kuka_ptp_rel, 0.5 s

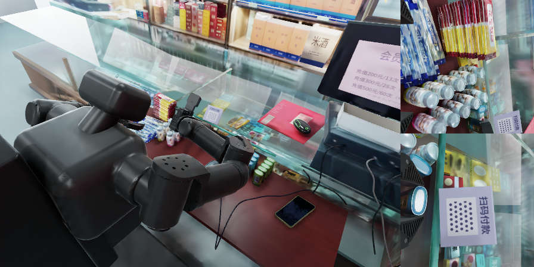R joints -65 -12 87 -88 -101 5 -68, 558 107 88, 73 15 -66, 12 -99 -9, 41. L joints 29 16 38 -150 15 64 -38, 370 342 113, 78 -22 -59, -26 -97 2, 108. Camera -178 -465 866, 59 46 -67, 62 -78 0

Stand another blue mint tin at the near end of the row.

R: PTP_REL {A1 2.29, A2 -22.42, A3 0.09, A4 -25.42, A5 1.04, A6 -0.59, A7 -3.16}
R: GRIP(29.6)
